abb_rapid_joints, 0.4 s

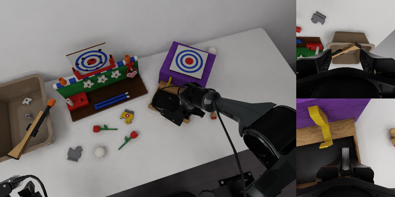R joints 17 111 -60 -14 39 -101, 337 -229 25, 11 -13 -99, -78 -62 0, 14. L joints 13 41 -30 -3 46 2, 199 331 209, 61 12 -79, -17 99 2, 55. Camera 130 -7 767, 37 -11 -92, -30 -96 0
T_ROB_R: MoveAbsJ [17.2,110.8,-59.7,-13.9,38.8,-101.0], vmax, fine, tool0;
T_ROB_R: g_MoveTo 14.5;
T_ROB_L: MoveAbsJ [13.3,41.5,-30.2,-2.6,46.0,2.4], vmax, fine, tool0;
T_ROB_L: g_MoveTo 55.4;

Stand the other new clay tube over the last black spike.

T_ROB_R: MoveAbsJ [18.9,104.9,-63.9,-9.4,46.9,-101.3], vmax, fine, tool0;
T_ROB_R: g_MoveTo 7.1;
T_ROB_L: g_MoveTo 55.9;
